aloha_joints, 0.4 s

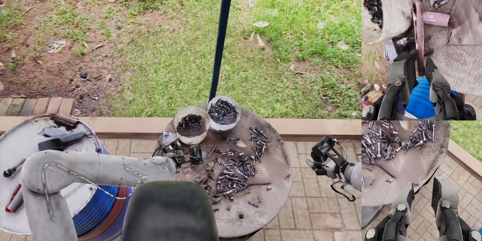R joints 98 -38 -126 -91 -1 -50 -6, 399 -492 192, 54 45 -71, 64 -77 0, 27. L joints 143 72 -145 -114 3 22 -40, 423 -7 116, 52 -24 -82, -85 -24 -47, 9. Camera 64 -34 1136, 46 2 -89, 2 -100 -1
[2.494, 1.264, -2.532, -1.994, 0.056, 0.381, -0.697, 0.08, 1.707, -0.666, -2.207, -1.587, -0.014, -0.880, -0.103, 0.22]

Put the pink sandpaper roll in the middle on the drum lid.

[2.400, 0.924, -2.347, -2.288, 0.203, 0.536, -0.688, 0.04, 1.707, -0.666, -2.207, -1.587, -0.014, -0.880, -0.103, 0.23]
